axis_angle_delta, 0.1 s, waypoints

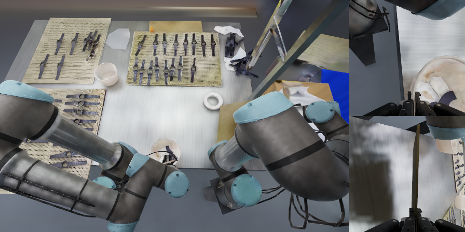R 319 -390 154, 15 75 -64, 19 62 76, 4. L 110 50 112, 31 20 -93, 95 -14 28, 5. Camera -11 -6 968, 41 0 -91, -2 -100 -1

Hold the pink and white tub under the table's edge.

right position: -2.8 -9.8 -6.6; rotation: 0.91 -0.18 0.38 24.0; gripper: 0.0
left position: 7.4 2.3 -1.7; rotation: 0.00 -0.02 1.00 17.5; gripper: 0.0
